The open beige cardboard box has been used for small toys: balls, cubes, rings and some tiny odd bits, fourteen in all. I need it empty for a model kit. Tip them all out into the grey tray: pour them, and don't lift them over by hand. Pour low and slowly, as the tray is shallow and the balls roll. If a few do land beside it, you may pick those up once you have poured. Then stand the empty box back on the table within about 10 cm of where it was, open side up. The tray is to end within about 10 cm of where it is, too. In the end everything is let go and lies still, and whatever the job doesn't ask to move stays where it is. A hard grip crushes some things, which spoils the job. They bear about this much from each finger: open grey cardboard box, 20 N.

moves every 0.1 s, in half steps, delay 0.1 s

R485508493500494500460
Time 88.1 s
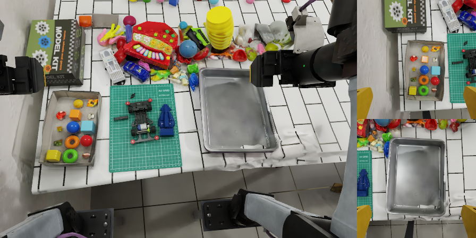C566 R562601321496588547600500508093 L426602310495588547600501509093

R473516486500488500460
R435542467502472504460
R402554451508456505468
R383564440515446509478
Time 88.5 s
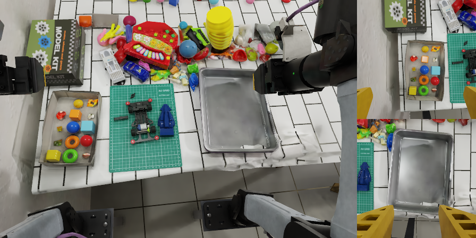C566 R557607318493590543599501515036 L426602310495588547600501509093

R380562444519442515494
R378562455519440517500
R377564461519440519500
R371560465520438521500
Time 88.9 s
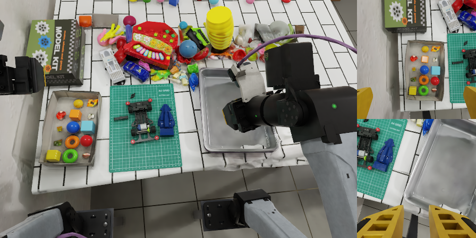C566 R539622306477589540590503544022 L426602310495588547600501509093

R367558467518440521500
R360548472516440521500
R352544477514442521500
R344538479510446521500
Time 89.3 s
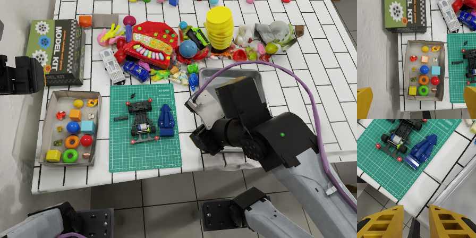C566 R520635297460586532568505573022 L426602310495588547600501509093

R336536482505448520500
R328530484503452518500
R324524483503454520500
R320516483503456520500
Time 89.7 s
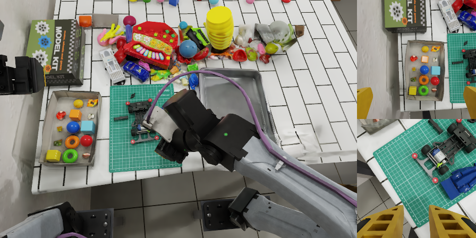C566 R497645292452586517543506590022 L426602310495588547600501509093

R312500485506458524500
R304490486512458527500
R304494480514456527500
R311502471518456527500
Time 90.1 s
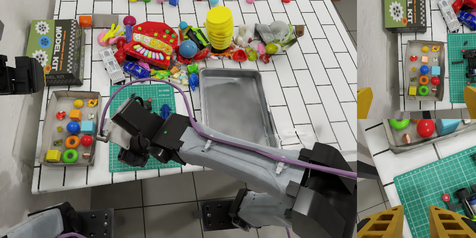C566 R472653288448585507522506597022 L426602310495588547600501509093

R315510467522456526500
R352502473520464525500
R384494480518472521500
R429480495513484517500
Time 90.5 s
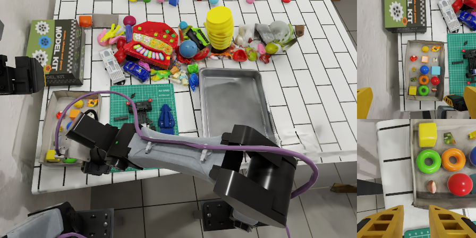C566 R448659283442581501501500600022 L426602310495588547600501509093

R452476501509492515500
R468480502507496512500
R474482502505496510500
R476484500505496508500
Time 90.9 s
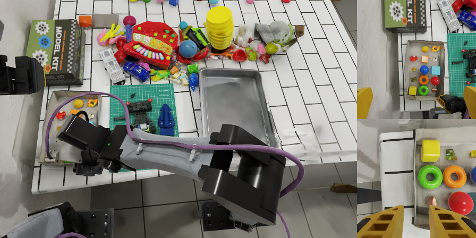C566 R444658283439579501497497600022 L426602310495588547600501509093

R476486500505496508500
R478488500503498508500
R486492499
R494496500
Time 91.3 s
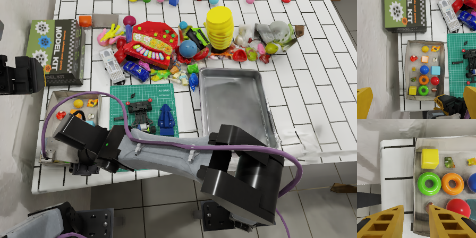C566 R442657283437577501496495600022 L426602310495588547600501509093

hold
hold
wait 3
R488510497
R475518494
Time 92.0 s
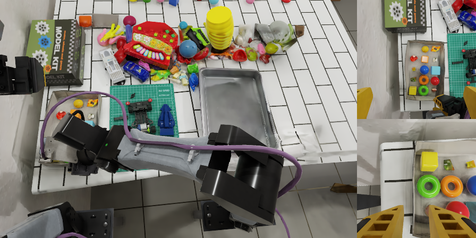C566 R441656283436577502496495600022 L426602310495588547600501509093

R455534493
R445544494
R446546500
R450544504
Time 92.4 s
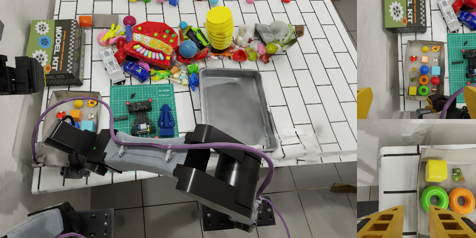C566 R434662281436577499493495600022 L426602310495588547600501509093

R466532506500506502500
R476522508500506502500
R490510505500506502500
R496504504500506502500
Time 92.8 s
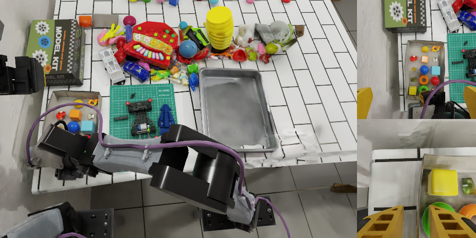C566 R429669281437577500493495600022 L426602310495588547600501509093

R500502504498506500500
R502504504498506500500
R504506502498506498500
R504506502498506498500
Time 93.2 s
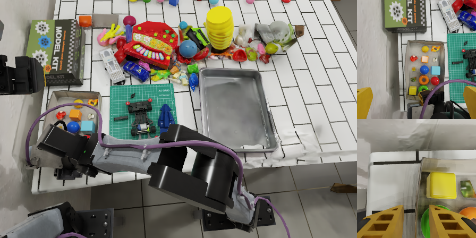C566 R428668281436577500493494600022 L426602310495588547600501509093

R504506502498506498483
R504506502498506498483
R504506502498504498493
R504506502
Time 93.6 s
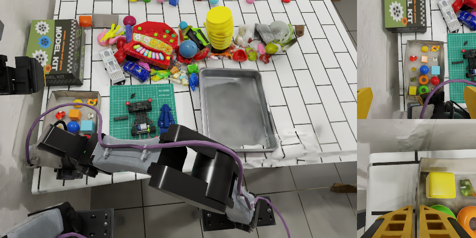C566 R428668282436577501495495600003 L426602310495588547600501509093

R504506502
R504506502
R509494507
R515482515
R530460524
R542438529
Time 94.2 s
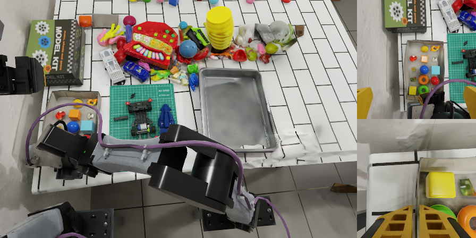C566 R428668282436577501495495600002 L426602310495588547600501509093

R556426526
R562414524502500500500
R547426511
R530446500502494504500
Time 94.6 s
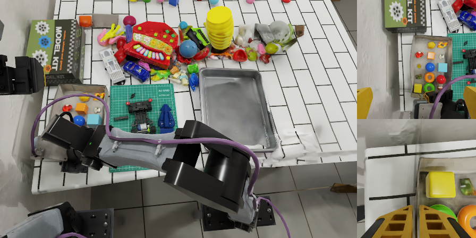C566 R433663285437578503499495600002 L426602310495588547600501509093

R522468498500494502500
R522478498
R520474499
R516472501500494502500
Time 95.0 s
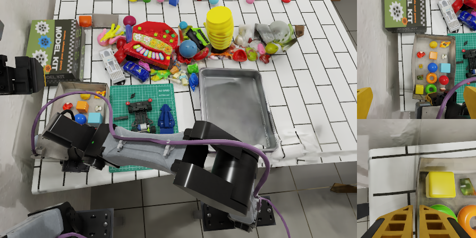C566 R435661285437578503499495600002 L426602310495588547600501509093

R514470501
R506474500500496504500
R502484498
R502498496
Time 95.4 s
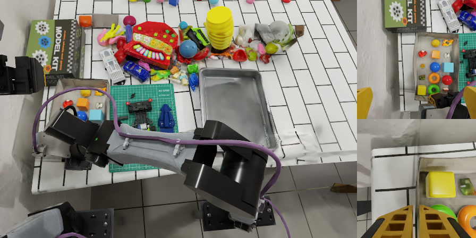C566 R436657286436577503497494600002 L426602310495588547600501509093

R502508496
R502506498
R500504500
hold
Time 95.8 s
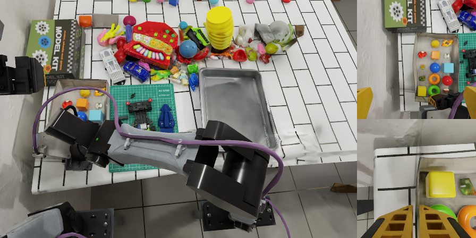C566 R437657285436577501496495600002 L426602310495588547600501509093

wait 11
R510490499500502500500
R524480496500504500500
R566450491498514500500
R601416487496524502500
R626396501494538504500
R632398519492550507500
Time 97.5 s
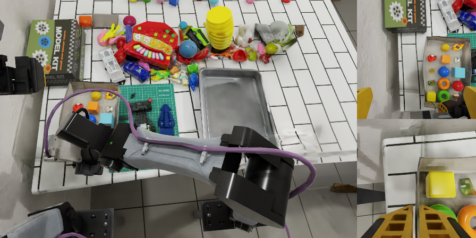C566 R447651282437578502500497600002 L426602310495588547600501509093

R630434553490562503500
R628472573486570497500
R617496594484572495500
R608504603484572497500
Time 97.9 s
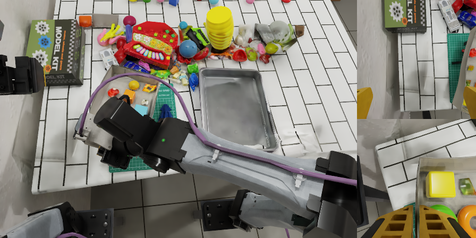C566 R466637289434574516526503596002 L426602310495588547600501509093

R598500611484572503500
R590496614484570507500
R584490614485568511500
R580486613487568513500
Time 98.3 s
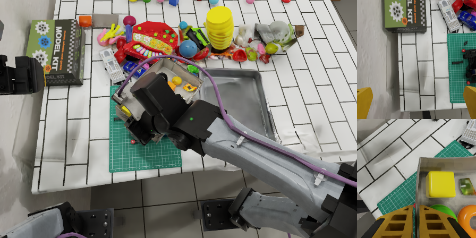C566 R481637307442575532558511580002 L426602310495588547600501509093

R576476607487566517500
R570466603487564521500
R563448600488562529500
R555434596488560535500
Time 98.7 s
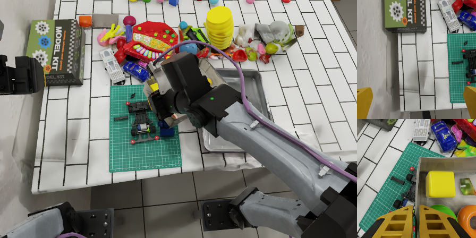C566 R495636324450574545581521555002 L426602310495588547600501509093

R550430585489556539500
R545430573489552543500
R543432563491550545500
R540428559493548547500
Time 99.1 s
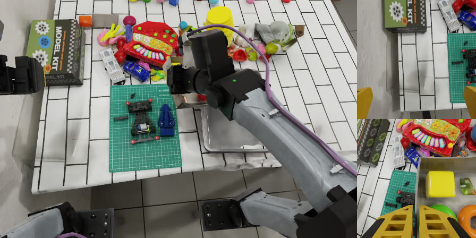C566 R505628336454569556589537528002 L426602310495588547600501509093

R540416557499546548500
R538404559508546552500
R540398561514546551500
R540392561518546553500
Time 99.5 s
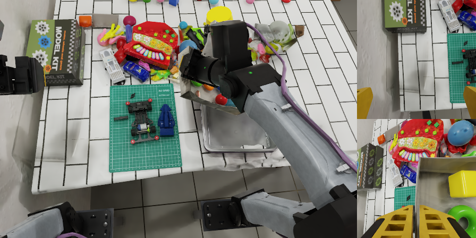C566 R514623344457564563584554503002 L426602310495588547600501509093

R545394563522546553500
R547396565524544552500
R550402561528544552500
R552410556530544550500
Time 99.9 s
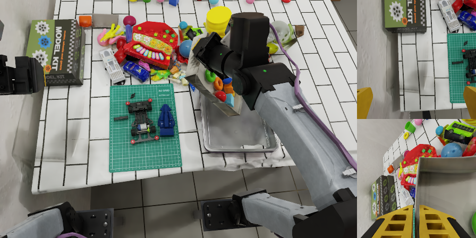C566 R523615351461553575570570486002 L426602310495588547600501509093

R558420548532546548500
R563432544531546546500
R573438537533550546500
R581436532535552544500
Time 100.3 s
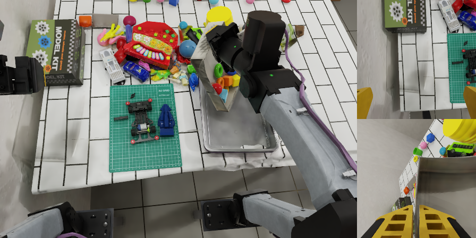C566 R530610357467540586550584480002 L426602310495588547600501509093

R588434520539552543500
R591430514541554543500
R594432501545554543500
R594434493547554541500
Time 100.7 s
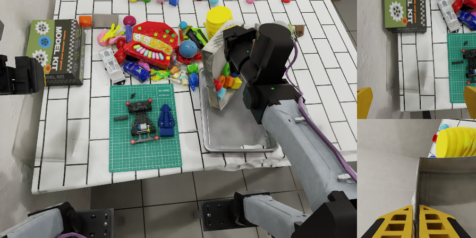C566 R542609359482527595529593479002 L426602310495588547600501509093

R593438481549552541500
R594438473551552538500
R592438463555552536500
R587438456557550536500
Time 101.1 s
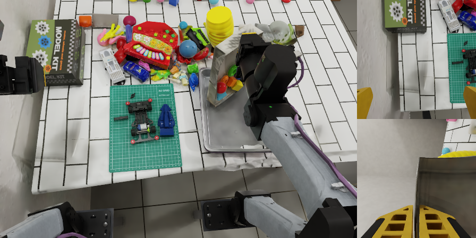C566 R554610356501513599510599487002 L426602310495588547600501509093

R585440450557546538500
R584440444557542538500
R582444440559538540500
R576448434559534538500
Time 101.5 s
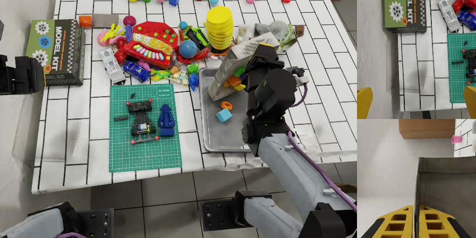C566 R564610350520498598495600503002 L426602310495588547600501509093

R567454431561530538500
R561454427561526538500
R557456426565522535500
R553460424565520535500
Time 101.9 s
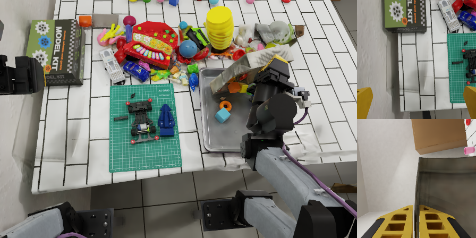C566 R573610341534484593482596523002 L426602310495588547600501509093

R542466437554516528500
R532468450546512523500
R524466466535508516500
R518472477525508512500
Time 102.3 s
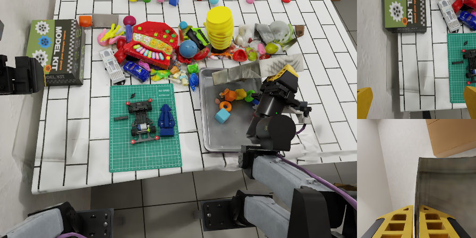C566 R577609334541471586474587542002 L426602310495588547600501509093

R513482483517506509500
R511490487511504507500
R509494489509504507500
R509496491507504508500
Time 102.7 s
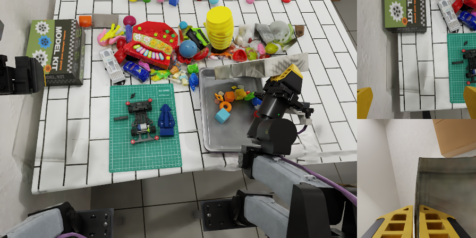C566 R578607332543467584473584548002 L426602310495588547600501509093

R507498491506504506500
R506500496
hold
hold
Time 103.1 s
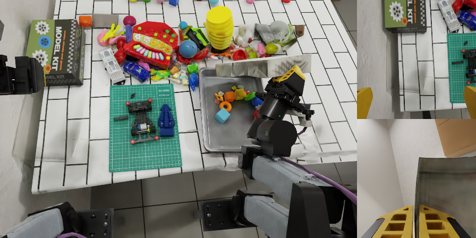C566 R579606331546465582471581551002 L426602310495588547600501509093

hold
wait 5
R484494501496498494500
R468486502493494488500
R422468500484486475500
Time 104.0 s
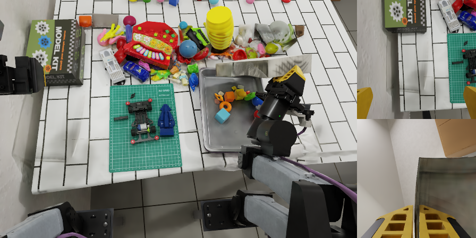C566 R579606331546465582471581551002 L426602310495588547600501509093

R381450496475478460500
R357450486466470450500
R357458484460470443500
R360482480453468437500
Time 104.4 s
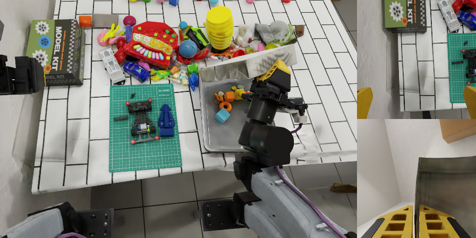C566 R562596327527462588475586545002 L426602310495588547600501509093

R362504476451464429500
R367522463451462425500
R372528453454458423500
R380532442460456421500
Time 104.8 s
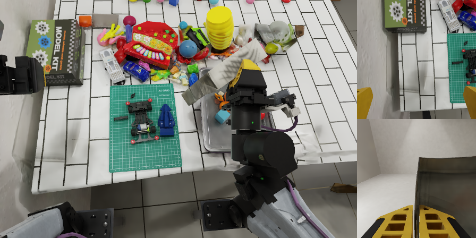C566 R539591321497473596491596527002 L426602310495588547600501509093

R389538436466456418500
R397544429472454418500
R404544425478454417500
R416550424484454415500
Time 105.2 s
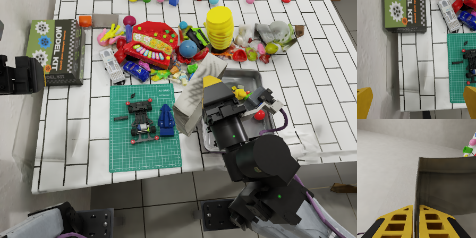C566 R520594311464493593517597514002 L426602310495588547600501509093

R424550423490456415500
R431558427494456414500
R433560427498456414500
R441562432504456414500
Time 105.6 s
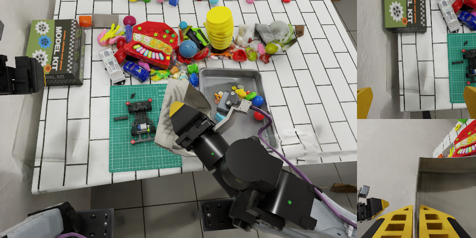C566 R505601299442516580547587517002 L426602310495588547600501509093

R445558434510456415500
R452558441514456417500
R452558443516454419500
R450558451520452420500
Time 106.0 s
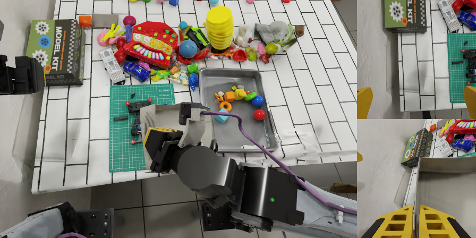C566 R493612290437540566572562531002 L426602310495588547600501509093

R449558454522450420500
R443562462522446422500
R439560466523442426500
R428562479523438432500
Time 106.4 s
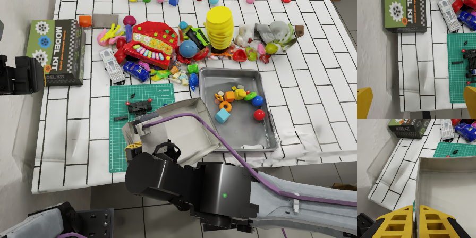C566 R482625285444560557582527551002 L426602310495588547600501509093

R417564484523434434500
R399562491524428444500
R382554498523424454500
R364542502522422470500
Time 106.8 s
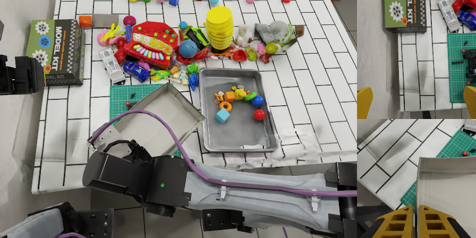C566 R470640283453575547567496574002 L426602310495588547600501509093

R352534505521420482500
R343528495520418497500
R338526484516416503500
R346526473509418509500
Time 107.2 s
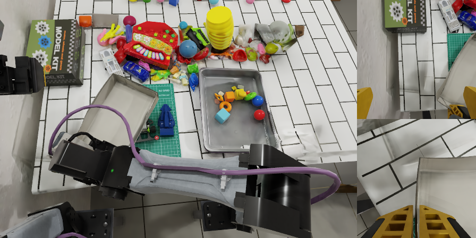C566 R450652285449579535537483591002 L426602310495588547600501509093

R351528469501422512500
R392534476485436513500
R427544483469450510500
R461542487473466508500
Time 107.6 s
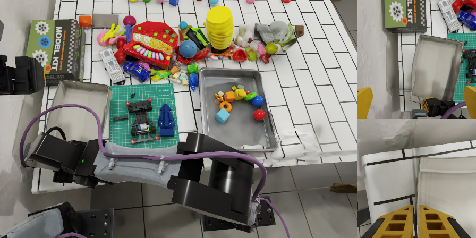C566 R432662283440578515508486599002 L426602310495588547600501509093

R473538486480476507500
R476520478491482509500
R478510477495484508500
R486510479496486504500
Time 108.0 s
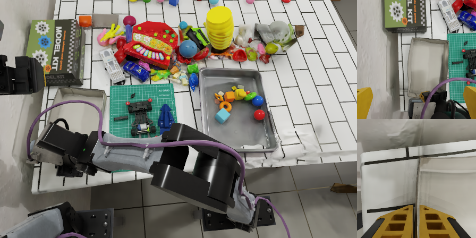C566 R429668284438578504501496600002 L426602310495588547600501509093

R493512480498488502500
R495512482498488500520
R497514482498490500520
R501512482498490498511
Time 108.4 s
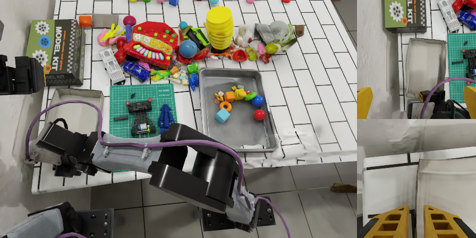C566 R428667283435576503500496600016 L426602310495588547600501509093

R505510482498490496500
R521494482498490496500
R537476483498492496500
R563440485498492496500
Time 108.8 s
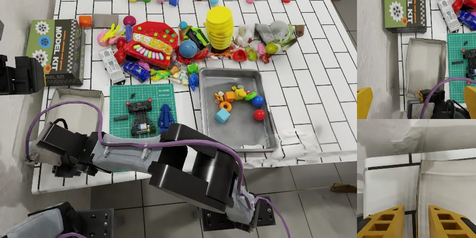C566 R428668283436577502499496600021 L426602310495588547600501509093

R580390490498494500500
R578366496500494504500
R572376495500494504500
R555432488498494498500
